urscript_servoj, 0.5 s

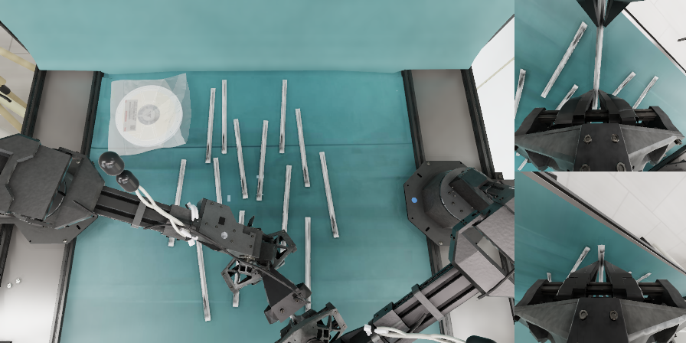R joints 41 28 0 -13 63 -75, -262 -95 54, 17 11 -98, -53 85 0, 7. L joints -14 32 -7 -10 56 46, -150 -28 57, -18 -12 -98, -56 83 0, 7. Camera -156 -16 796, 29 1 -96, 1 -100 -1
servoj([0.7126, 0.4927, 0.0082, -0.2287, 1.1056, -1.3093]) # right
rq_move(227) # right
servoj([-0.2517, 0.5500, -0.1161, -0.1739, 0.9792, 0.8115]) # left
rq_move(227) # left

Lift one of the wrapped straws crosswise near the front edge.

servoj([0.8290, 0.3978, 0.1807, -0.2501, 0.9846, -1.5607]) # right
rq_move(237) # right
servoj([-0.3992, 0.6149, -0.2216, -0.0517, 0.9656, 0.2294]) # left
rq_move(236) # left
